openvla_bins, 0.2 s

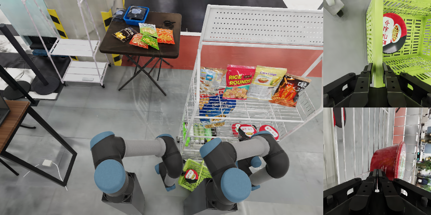R 680 272 1560, -2 -46 89, 2 -89 -46, 2. L 174 597 1607, 32 66 68, 84 14 -53, 17. Camera 1849, 2 -56 -83

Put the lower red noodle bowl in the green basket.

128 128 126 128 128 128 5 128 128 128 128 128 128 1
